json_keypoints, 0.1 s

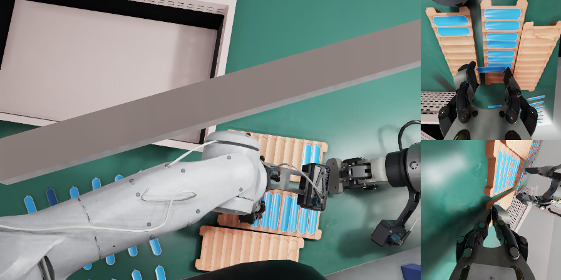R 275 -239 21, 13 80 -58, 9 58 81, 0. L 272 -116 44, -9 -22 -97, -93 37 0, 56. Camera 205 -17 1186, 15 -4 -99, -23 -97 0
{"right": {"points": [259.7, -335.1, 91.1, 274.3, -244.8, 12.9, 276.2, -233.3, 29.1]}, "left": {"points": [282.9, -88.9, 160.5, 237.4, -102.0, 44.0, 307.6, -129.7, 44.1]}}

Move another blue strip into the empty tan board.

{"right": {"points": [259.7, -335.2, 90.9, 274.3, -244.8, 12.8, 276.2, -233.3, 29.0]}, "left": {"points": [277.7, -81.3, 159.1, 234.6, -95.2, 42.5, 299.9, -121.0, 42.6]}}
